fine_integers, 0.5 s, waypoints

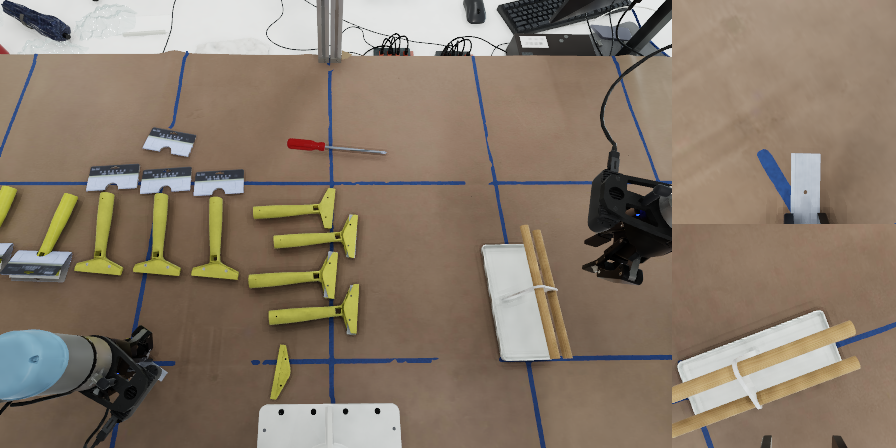R 355 -435 201, 0 0 -100, 94 -35 0, 45. L 203 367 13, 0 0 -100, -85 53 0, 18. Camera 188 6 779, 36 -2 -93, -2 -100 2
35533,-43522,20145,-25821,-17865,63,4450,20274,36666,1290,15236,-27464,-11,1811

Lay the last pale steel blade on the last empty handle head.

35522,-43512,20147,-25843,-17855,48,4393,25220,31454,8810,12720,-28921,-283,0
